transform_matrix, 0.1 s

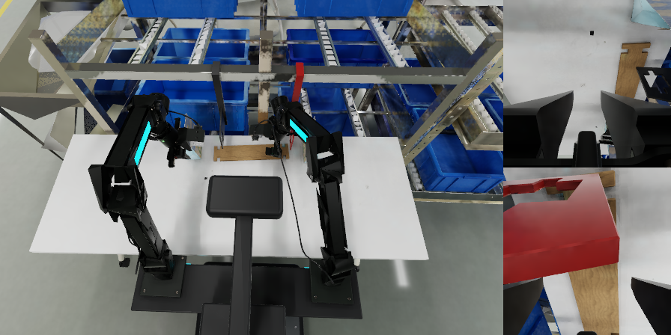R 480 -68 74, 12 27 -96, -99 7 -10, 83. L 343 206 220, 3 -33 -94, 100 2 2, 29. Camera -115 -28 1004, 46 3 -89, 3 -100 -1
right matrix: -0.044 -0.992 0.116 0.480 -0.960 0.074 0.272 -0.068 -0.278 -0.100 -0.955 0.074; gripper: 0.083
left matrix: -0.010 1.000 0.025 0.343 0.945 0.017 -0.327 0.206 -0.328 0.020 -0.945 0.220; gripper: 0.029

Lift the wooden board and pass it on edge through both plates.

right matrix: 0.002 -0.999 0.053 0.478 -0.963 0.013 0.269 -0.070 -0.269 -0.051 -0.962 0.064
left matrix: -0.003 1.000 0.003 0.339 0.939 0.004 -0.343 0.205 -0.343 0.002 -0.939 0.220; gripper: 0.030
